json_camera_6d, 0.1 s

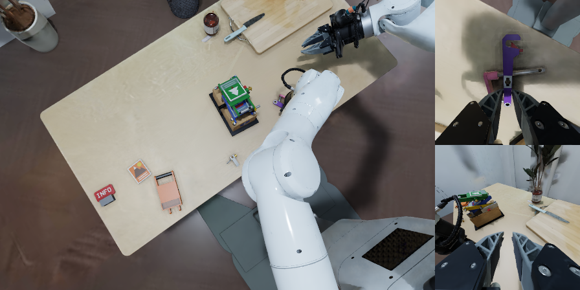R 278 -302 814, -82 18 54, 3 -94 35, 14. L 238 -136 920, -8 2 100, -51 86 -6, 14. Camera 903, 0 -17 -99
{"right": {"position": [0.278, -0.302, 0.814], "rotation": [-0.567, -0.303, -0.766, 0.028, -0.937, 0.349], "gripper": 0.014}, "left": {"position": [0.238, -0.136, 0.920], "rotation": [0.855, 0.516, 0.057, -0.513, 0.856, -0.060], "gripper": 0.014}}

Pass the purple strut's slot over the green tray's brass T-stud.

{"right": {"position": [0.278, -0.302, 0.814], "rotation": [-0.569, -0.301, -0.766, 0.026, -0.937, 0.348], "gripper": 0.016}, "left": {"position": [0.238, -0.135, 0.920], "rotation": [0.855, 0.516, 0.057, -0.513, 0.856, -0.059], "gripper": 0.000}}
